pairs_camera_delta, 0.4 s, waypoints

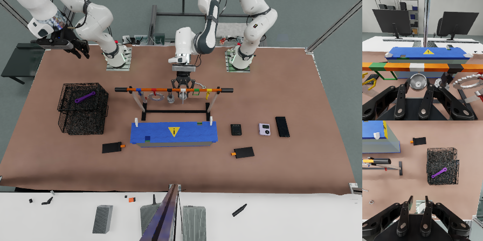R -504 -333 751, 0 31 95, -100 -2 0, 40. L 12 -150 877, -1 95 30, -100 -1 0, 50. Camera 1050, 0 -31 -95

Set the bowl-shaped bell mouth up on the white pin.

R: position x=+0 y=+0 z=+0 grip=+1 | L: position x=+0 y=+2 z=+5 rotation rx=-0.5 ry=-0.5 rz=-0.2 grip=-40
